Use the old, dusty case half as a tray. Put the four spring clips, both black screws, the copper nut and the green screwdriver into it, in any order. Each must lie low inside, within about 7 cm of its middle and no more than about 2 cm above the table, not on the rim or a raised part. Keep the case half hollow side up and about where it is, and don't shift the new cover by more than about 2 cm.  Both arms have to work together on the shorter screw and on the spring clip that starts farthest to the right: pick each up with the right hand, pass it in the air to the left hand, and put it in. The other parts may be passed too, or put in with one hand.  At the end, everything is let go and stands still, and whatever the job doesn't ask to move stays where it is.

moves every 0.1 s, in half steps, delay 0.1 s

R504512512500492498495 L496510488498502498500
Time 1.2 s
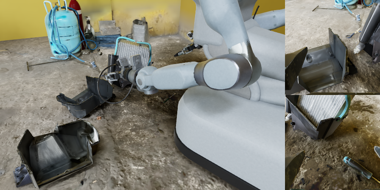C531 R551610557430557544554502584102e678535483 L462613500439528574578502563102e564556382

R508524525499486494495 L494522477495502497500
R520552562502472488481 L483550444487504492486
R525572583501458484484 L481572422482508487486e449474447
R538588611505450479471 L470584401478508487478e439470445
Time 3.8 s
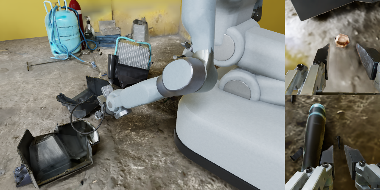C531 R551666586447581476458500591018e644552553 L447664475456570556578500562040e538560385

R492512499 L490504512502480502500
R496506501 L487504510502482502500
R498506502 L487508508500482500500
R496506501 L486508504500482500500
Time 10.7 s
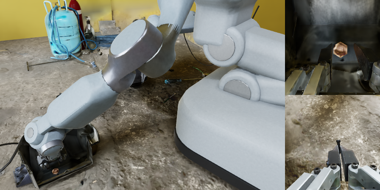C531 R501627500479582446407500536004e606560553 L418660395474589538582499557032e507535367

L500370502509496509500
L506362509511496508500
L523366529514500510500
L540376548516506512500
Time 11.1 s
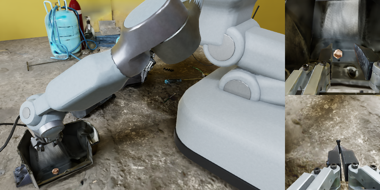C531 R501627500479582446407500536004e606560553 L418635396467584543579499561032e517522354

L569412578520524509495
L584440594522540509495
L593470603521542507495
L595486602519538507500
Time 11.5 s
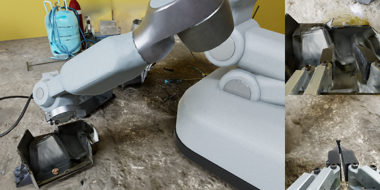C531 R501627500479582446407500536004e606560553 L431618411472574561589498545028e527515348

L600494606519538505500
L600494608519538503500
L596492608519538505500
L597490610519538505500
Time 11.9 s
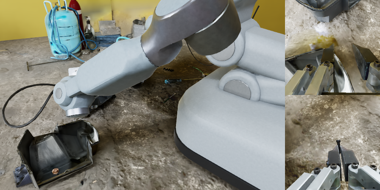C531 R501627500479582446407500536004e606560553 L451616432487565575598498519027e529516348

L596490608515536504491
L596488608513534504491
L597488610509530503494
L597488610502526500500
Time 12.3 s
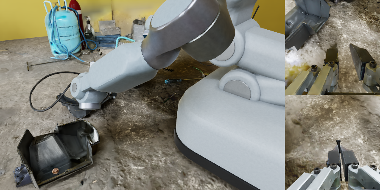C531 R501627500479582446407500536004e606560553 L469615452504557582600500495019e527520350

L597490612500526500500
L597490614502526500500
L587508612502526500500
L576522611502526500500
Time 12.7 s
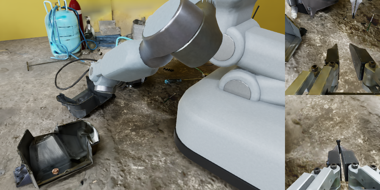C531 R501627500479582446407500536004e606560553 L488615474518558579597500478018e523526354

L553532593502520500500
L538534575500516500500
L519530546500510500500
L511518531
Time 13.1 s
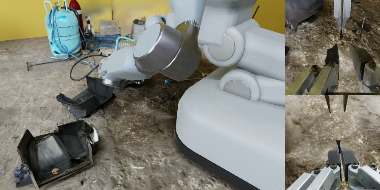C531 R501627500479582446407500536004e606560553 L498621490528558577594500465018e518537363

L504512512
L503506504
L498504500
hold
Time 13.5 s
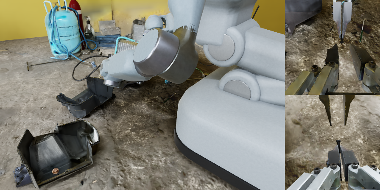C531 R501627500479582446407500536004e606560553 L499622493529557577593500464018e518540365

hold
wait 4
L505508507
L508514515
L508512515
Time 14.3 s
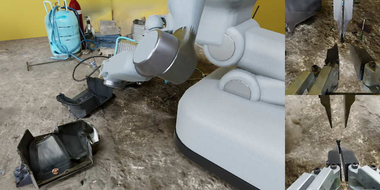C531 R501627500479582446407500536004e606560553 L500624494530557576593500464018e518541366

L504510512
L502510512
L504510512
L504508512
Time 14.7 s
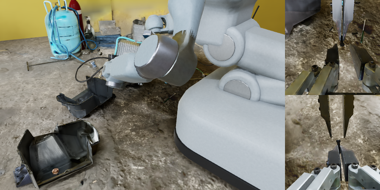C531 R501627500479582446407500536004e606560553 L501626496530557576593500464018e518543368

L501506508
L501504506
L501506506
L501504504498500500481
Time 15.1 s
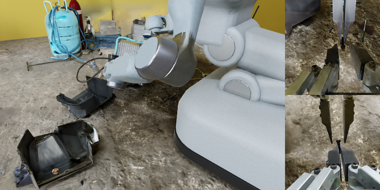C531 R501627500479582446407500536004e606560553 L501627498530557576593500464018e518545369

L500502502498500500481
L500498502500500500490
L500498502500500500495
L500498500500500500495
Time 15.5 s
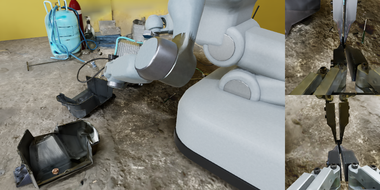C531 R501627500479582446407500536004e606560553 L501628498530558576593500464006e518545370

L500498500500500500495
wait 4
R500500500500500500514
R500500500500500500513
R500500500500500500510
hold
hold
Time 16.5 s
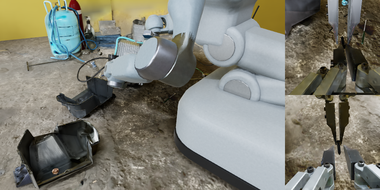C531 R501627500479582446407500536016e606559553 L502627499530558576593500464006e518545369

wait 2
R503488506500500500506 L494492485498496500495
R506478513500500500506 L487482472496492499495
R518460538500502502500 L462476437488482498495
R529448556500504502500 L441476410484476499495
